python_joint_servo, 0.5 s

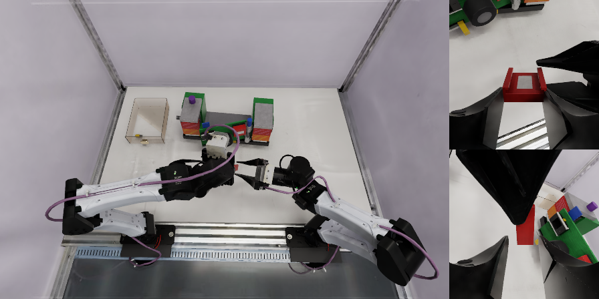R joints 42 53 21 30 -38 -33, 179 -28 218, 18 98 -2, 84 -14 53, 39. L joints -75 70 67 -40 -39 -46, 171 15 241, 76 -38 -53, -30 -93 22, 47. Camera -173 12 956, 50 1 -87, 2 -100 -1
right.servo_j([0.725, 0.920, 0.373, 0.519, -0.668, -0.574])
right.gripper.move(0.039)
left.servo_j([-1.307, 1.229, 1.167, -0.690, -0.681, -0.806])
left.gripper.move(0.047)

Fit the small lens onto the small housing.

right.servo_j([0.670, 0.840, 0.355, 0.443, -0.705, -0.577])
right.gripper.move(0.041)
left.servo_j([-1.307, 1.229, 1.166, -0.686, -0.681, -0.807])
left.gripper.move(0.001)
